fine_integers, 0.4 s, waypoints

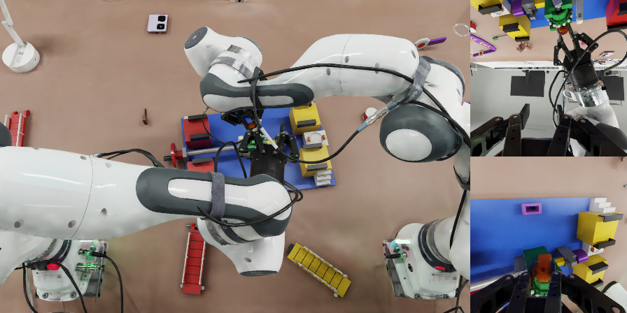R 358 -27 116, -19 -40 -90, 14 -92 37, 25. L 252 -62 322, 97 -11 -23, 11 99 -2, 47. Camera -94 15 1027, 35 1 -94, 1 -100 -1
35822,-2727,11552,27224,1349,-3047,2536,25220,-6218,32214,872,17996,-993,4662

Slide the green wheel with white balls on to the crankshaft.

35822,-2728,11552,27256,1349,-3060,3853,25220,-6218,32215,870,17993,-996,4645
